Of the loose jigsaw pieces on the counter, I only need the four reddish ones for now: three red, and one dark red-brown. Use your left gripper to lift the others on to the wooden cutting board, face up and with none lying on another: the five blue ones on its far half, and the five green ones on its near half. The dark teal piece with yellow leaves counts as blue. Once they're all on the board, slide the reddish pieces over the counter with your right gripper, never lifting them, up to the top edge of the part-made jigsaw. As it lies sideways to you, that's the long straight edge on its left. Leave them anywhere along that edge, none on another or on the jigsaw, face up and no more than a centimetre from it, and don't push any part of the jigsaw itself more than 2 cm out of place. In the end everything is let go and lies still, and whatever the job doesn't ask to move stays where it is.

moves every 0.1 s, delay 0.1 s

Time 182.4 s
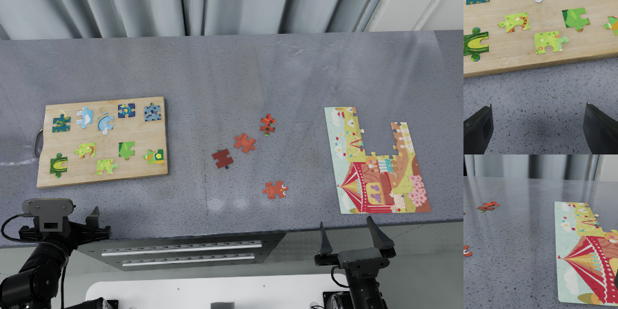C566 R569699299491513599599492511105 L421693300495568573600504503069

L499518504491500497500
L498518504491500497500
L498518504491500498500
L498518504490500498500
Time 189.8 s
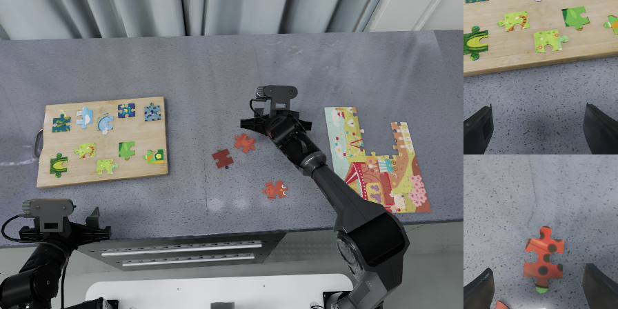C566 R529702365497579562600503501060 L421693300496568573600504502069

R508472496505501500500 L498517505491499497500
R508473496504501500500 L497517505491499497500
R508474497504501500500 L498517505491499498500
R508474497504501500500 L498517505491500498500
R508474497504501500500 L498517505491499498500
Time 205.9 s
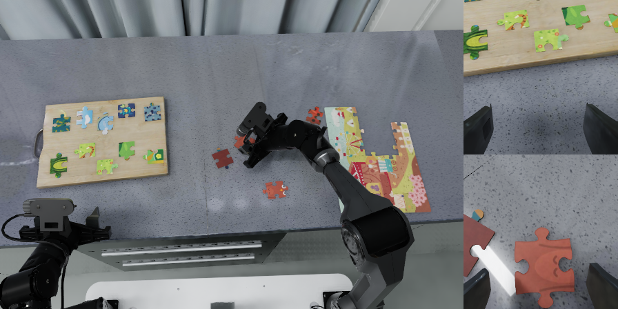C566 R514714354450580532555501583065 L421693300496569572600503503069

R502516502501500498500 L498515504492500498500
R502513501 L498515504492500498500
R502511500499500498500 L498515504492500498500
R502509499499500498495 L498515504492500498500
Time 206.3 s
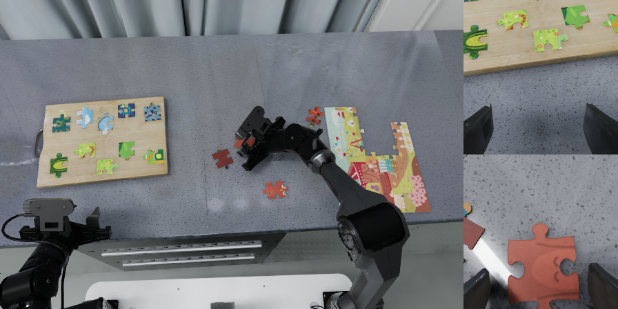C566 R514717354450580533555500583064 L421693300496569572600503503069

R502509498499500498495 L498515504492500498500
R502507498499500499492 L499515504492500498500
R502505498499500499492 L499515504492499498500
R502507497499500498492 L499515504492499497500
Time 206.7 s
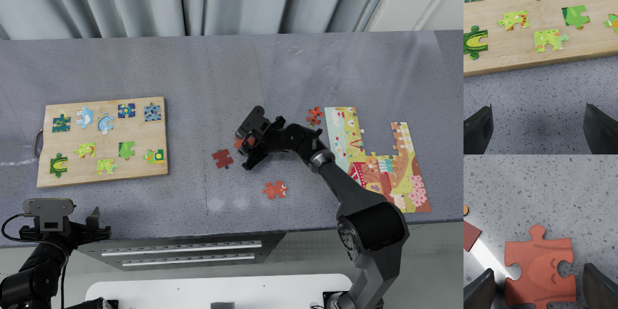C566 R514717355450580534556500583055 L421693300496569572600504502069

R502509497498499498492 L498515504492499498500
R502507497498499499492 L498515504492500498500
R503505497499499499492 L498515504492500498500
R514507496498499496492 L498515504492500498500
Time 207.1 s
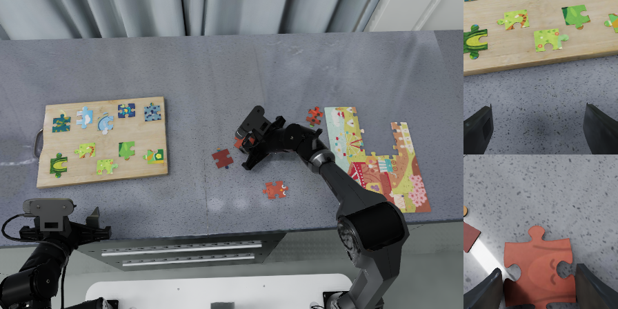C566 R514717355450580534556500583047 L421693300496569572600503502069

R526509495497499494495 L498515504492499498500
R540510496495501493495 L498515504492499498500
R550510497495502493506 L498515504492499498500
R545510496495502493500 L498515504492500498500
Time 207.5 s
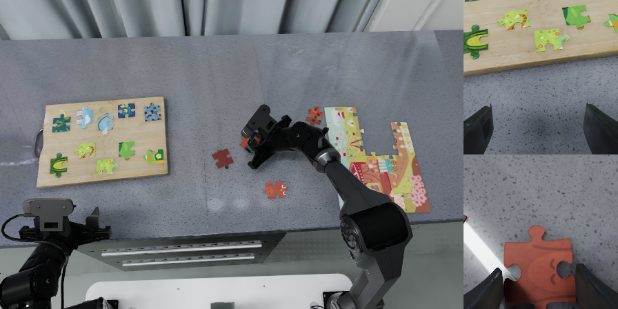C566 R524717356454582533558500582047 L421693300495569572600503503069

R545509496495501493500 L499515504492500498500
R546507496495501493500 L499515504492500498500
R542507496495501494500 L499515504492500498500
R544508496495501494500 L498515504492500498500
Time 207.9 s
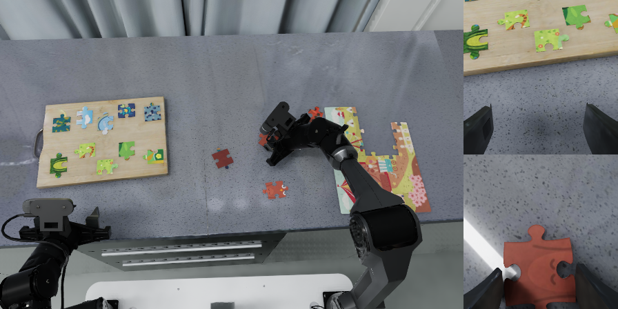C566 R535717357458585532560500580048 L421693300496569572600503503069

R546509496495501494500 L498515504492500498500
R541509496495501494500 L498515504492500498500
R543509496494501494500 L499515504492499498500
R545508495494501494500 L499515504492499498500
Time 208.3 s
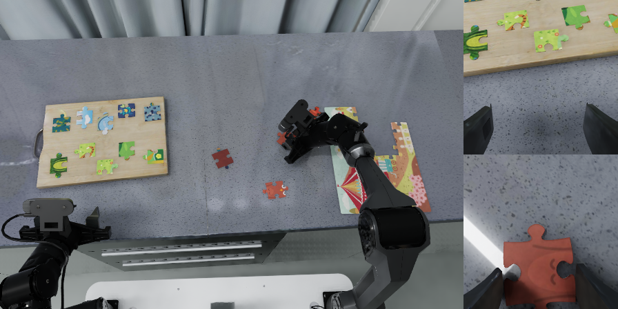C566 R546717358462587531562500578048 L421693300496569572600504502069

R541508495494500495500 L498515504492499498500
R542508496494500495500 L498515504492500498500
R544507496494500494500 L498514504492500498500
R539507495495500495500 L498514504492500498500
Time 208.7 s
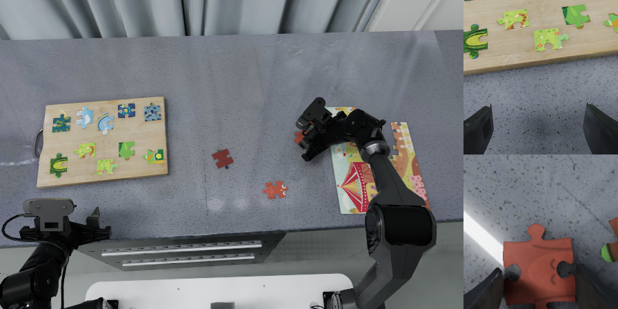C566 R559717359466589529564500577048 L421693300496569572600503503069

R524507485496500497500 L498515504492500498500
R510506476498500500500 L498515504492500498500
R504506478 L499515504492499498500
R502506484 L499515504492499498500
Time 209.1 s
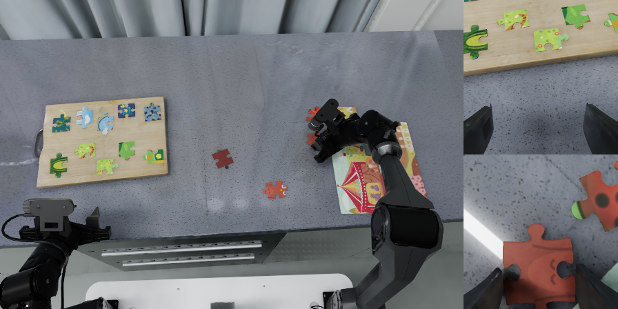C566 R564717356467590529565500576047 L421693300496569572600504502069

R502505491498499499514 L498515504492499497500
R502505493498500499511 L498514505492500498500
R502505493498500499505 L498514504492500498500
R502505493 L498514504492500498500
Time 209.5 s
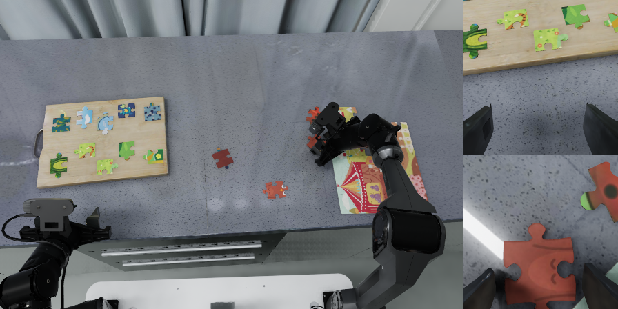C566 R564717355467590529565500576058 L421693300496569572600503502069

R502505493 L498514504492500498500
R502505493 L498514504492500498500
R504498492498499498500 L499514504492499498500
R505490491498498497500 L499514504492499498500
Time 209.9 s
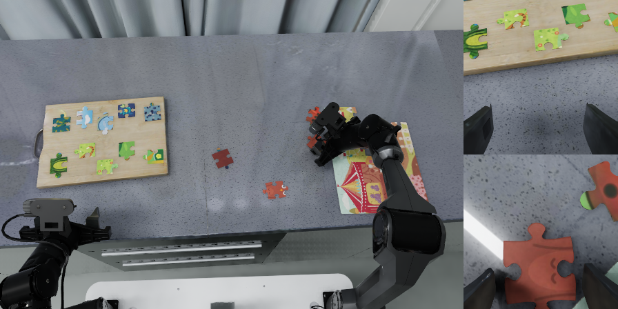C566 R565717355467590529566500575058 L421693300496569572600504502069

R507474491498498498514 L498514505492499498500
R509459491498499499514 L498514505493500498500
R508466493499500499508 L498514505493500498500
R506481494 L498514505493500498500
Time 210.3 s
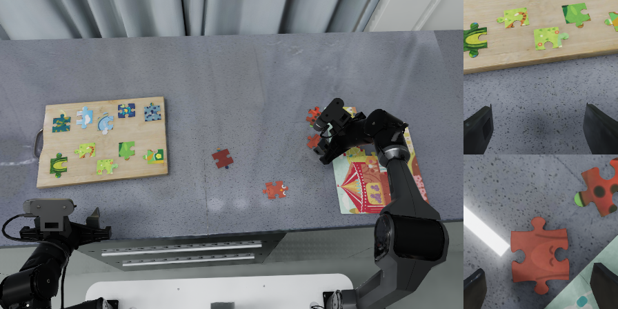C566 R566707353468591528565500576071 L421693300496569572600503502069

R502495497 L498514504492499498500
R500500498499500500500 L498514504492499498500
L498514505492499498500
L498514505493500498500
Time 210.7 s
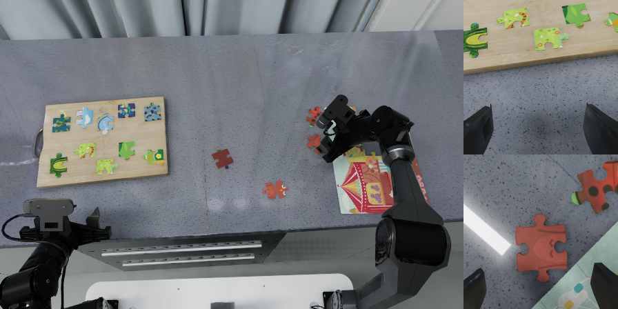C566 R566706353468591528565499576071 L421693300496569572600503503069

L498514505493500498500
L498514505493500498500
L498514504492500498500
L498514504492499498500
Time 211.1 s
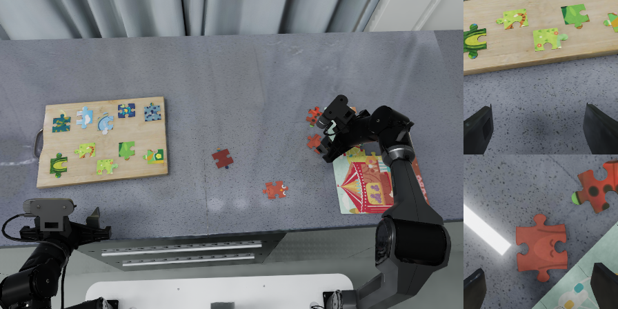C566 R566706353468591528565500576071 L421693300496569572600503502069

L498514504492499498500
L498514504492499498500
L498514504492500498500
L498514504492500498500
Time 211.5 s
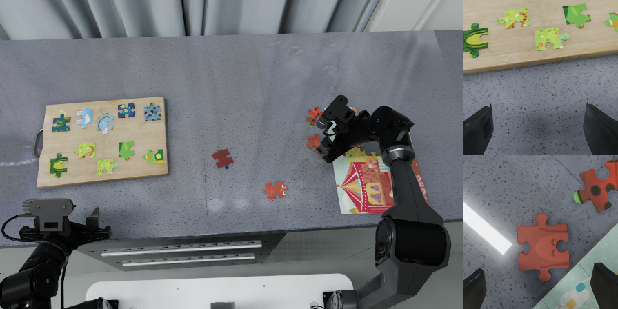C566 R566706353468591527565500576071 L421693300496569572600503503069

L498514504492500498500
L499514504492500498500
L499514505493500498500
R485496499501502500495 L499514505492500498500
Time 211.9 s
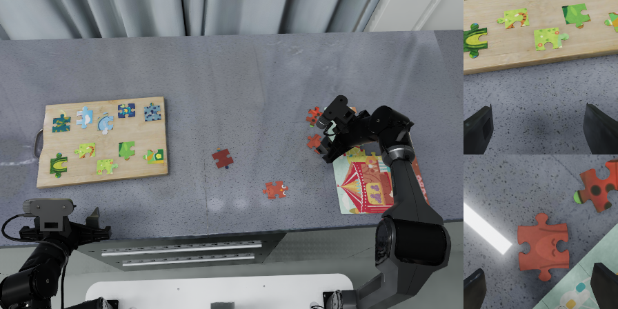C566 R566706352468591527565500576071 L421693300496569572600503503069

R471493497503505501495 L498514504492500498500
R462491496504508501492 L498514504493499498500
R458495496504509502494 L498514504493499498500
R458499497504509502500 L498514505492500498500
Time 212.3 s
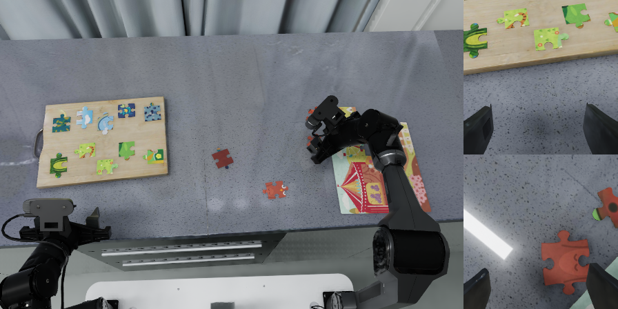C566 R556703350469590531569499573062 L421693300496569572600503503069

R458502498504509502500 L498514505492500498500
R471502501503507502500 L498514504493500498500
R471501501504507502500 L499514504493500498500
R468500501505508502500 L499514504492500498500
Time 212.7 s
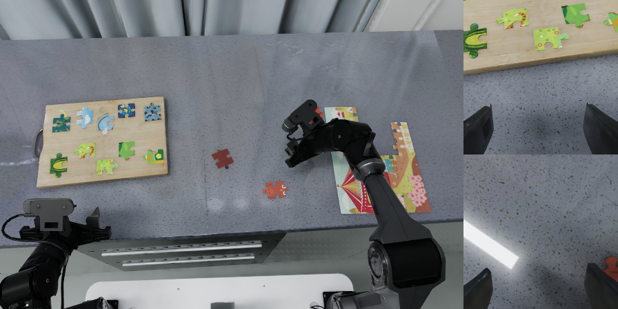C566 R544704348469589534574500567062 L421693300496569572600503502069

R460500500506509502500 L499514504492499498500
R469500502505507501500 L498514504493499498500
R470498503506507502500 L498514504493499498500
R467497503507507502500 L498513505493500498500
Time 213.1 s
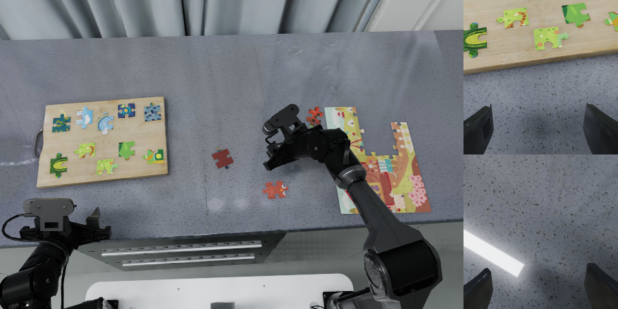C566 R532704346470588538579501561062 L421694300496570572600503503069

R460496503508508503500 L498513505493500498500
R469496504507506502500 L498514504493500498500
R468496505507506502500 L498514504493499498500
R465497505508506502500 L498514504492499498500
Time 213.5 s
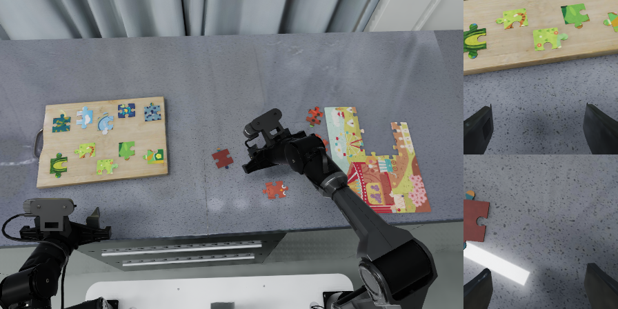C566 R521703343471586542584501555062 L421693300496569572600503502069

R458496505508507503500 L498514504492499498500
R464496506508505503500 L498514504493499498500
R468497506508504503500 L498514504493500498500
R472498507508503502500 L498514505493500498500
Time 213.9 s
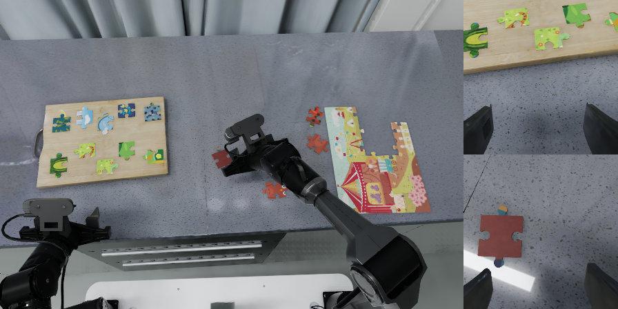C566 R511704341474585546588501548062 L421694300496569572600503503069

R473499507508503502500 L499514504493500498500
R475498508508502502500 L499514504492500498500
R478497508508500502500 L498514504492499498500
R482496508507499501500 L498514504493499498500
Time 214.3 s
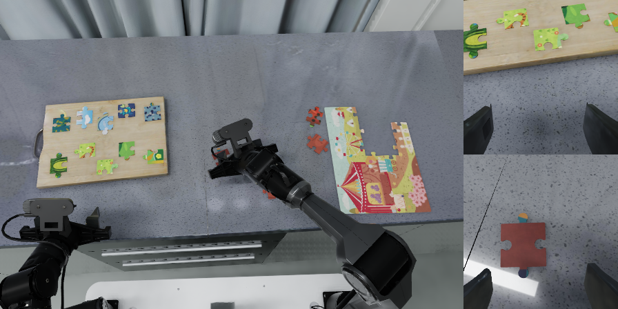C566 R504705339476584549590501543062 L421693300496569572600503503069

R484495508507499501500 L498514504493499498500
R484495508507499501500 L498514504493500498500
R485496507507499501500 L498514504493500498500
R488496507507498500500 L499514504493500498500
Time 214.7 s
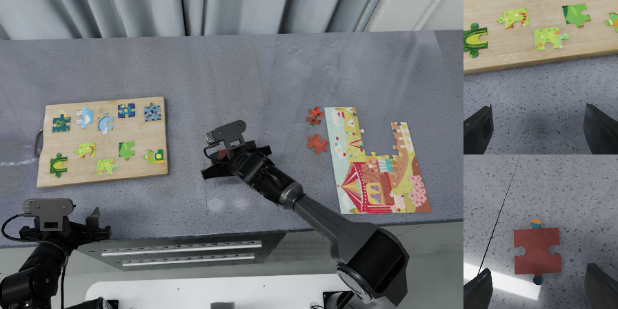C566 R501706339476583550591502541062 L421693300496569572600503503069

R491495508506497500500 L499514504492500498500
R493494508506496500500 L499514504492499498500
R496495508505497500500 L498514504492499498500
R498497506504497500500 L498514504493499498500
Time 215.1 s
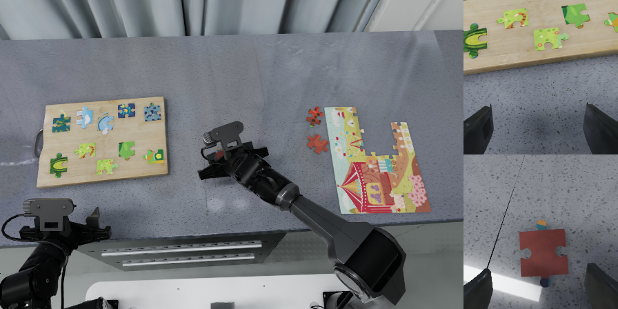C566 R500706339476583551592502540062 L421694300496570572600503503069

R497497507505497500500 L498514504493500498500
R497497507505497500500 L498514504493500498500
R498497507505497499500 L498513505493500498500
R498497507505497499500 L498514504492500498500
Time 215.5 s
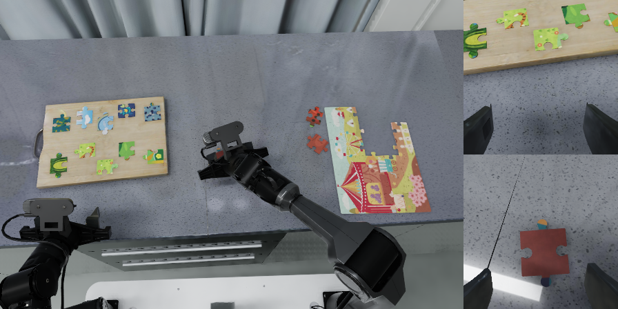C566 R500706339476583551592502540062 L421693300496569572600503502069

R498496507505497499500 L499514504492500498500
R498497507505497499500 L499514504492499498500
R498496507505497500500 L499514504492499498500
R497496507505497500500 L498514504493499498500
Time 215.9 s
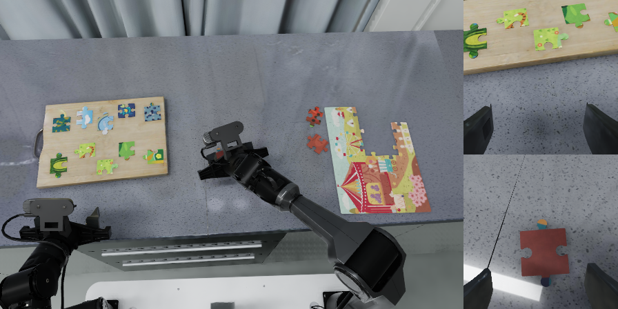C566 R500706339476583551592502540062 L421694300496570572600503503069

R498497507505497499500 L498513505493500498500
R498497507505497499500 L498513505493500498500
R498497507505497499500 L498513505493500498500
R498496507505497499500 L498514504493500498500
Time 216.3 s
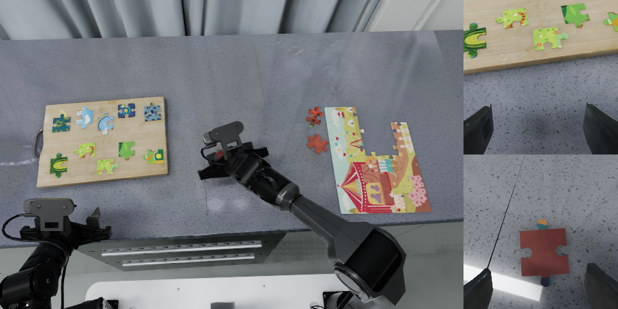C566 R500706339476583551592502540062 L421693300496569572600503502069

R497497507505497499500 L498514504493499498500
R497497506505497500500 L498514504492499498500
R497497506504497500500 L498514504492499498500
R497497506504498500500 L498514504493500498500
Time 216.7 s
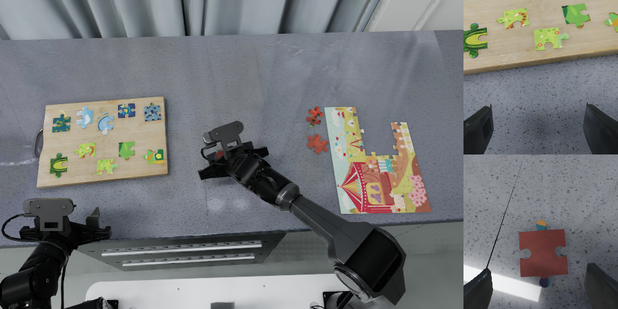C566 R500706339476583551592502540062 L421694300496569572600503503069

R497497506504498500500 L498514504493500498500
R497497506504498500500 L499514504493500498500
R497497506504498500500 L499514504492500498500
R497497506504498500500 L499514504492499498500
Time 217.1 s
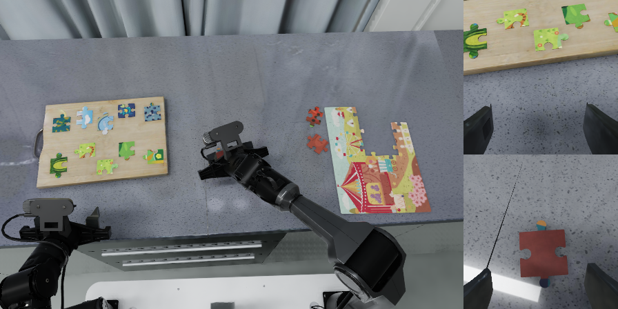C566 R500706339476583551591502540062 L421693300496569572600503502069

R497511510505497500500 L498514504492499498500
R498525514505497499500 L498514504493499498500
R498529512504498500500 L498513505493500498500
R499525509 L498514505493500498500
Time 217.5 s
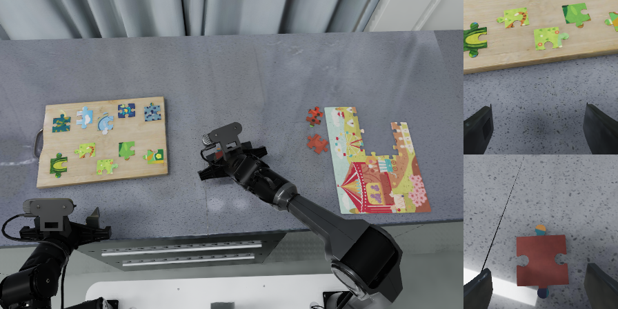C566 R500712341476582552591500542062 L421694300496570572600503503069

R498517505502499500500 L498514504493500498500
R498512504 L498514504493500498500
R498510503501498499500 L498514504492499498500
R498509502 L498514504492499498500
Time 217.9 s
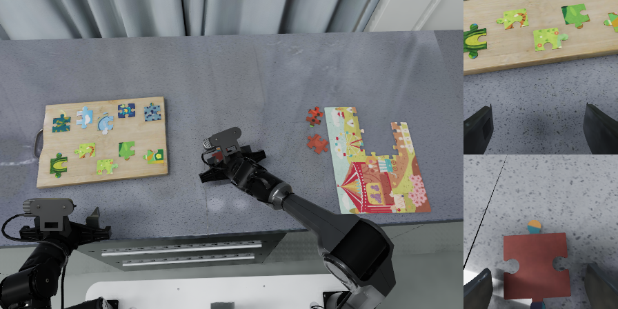C566 R500717342477582553591500541062 L421693300496569572600503502069

R499508502500498499495 L498514504492499498500
R500508502500498499495 L498514504493500498500
R500506501500498499492 L499514504493500498500
R500504501500499499492 L499514504493500498500
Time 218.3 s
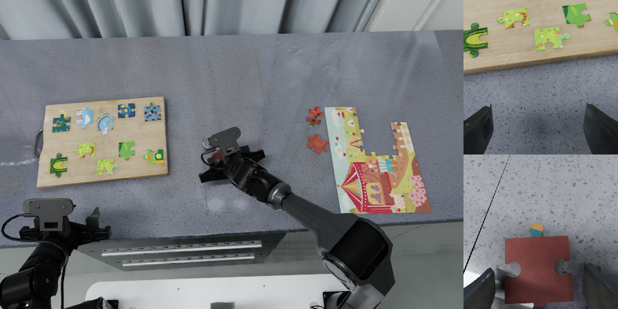C566 R499717343476581553591500542055 L421693300496569572600503503069

R501507501500499498492 L499514504492500498500
R501509500499499498492 L498514504492499498500
R501507500500499499492 L498514504493499498500
R501504500500499499492 L498514504493500498500
